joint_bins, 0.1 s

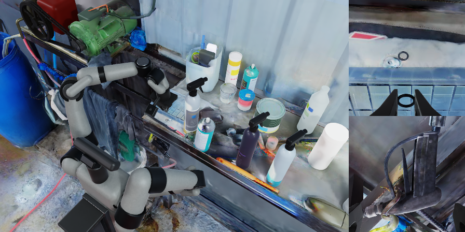R joints -56 15 -123 -109 -133 -11 -99, 298 48 -274, 96 19 -19, -26 64 -72, 75. L joints 20 157 80 -98 56 -47 -87, 406 31 77, 10 0 -99, -5 100 0, 13. Camera -299 -523 1053, 54 38 -75, 58 -81 0

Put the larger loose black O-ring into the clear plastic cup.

128 128 128 128 128 128 128 215 124 129 124 126 128 127 132 21
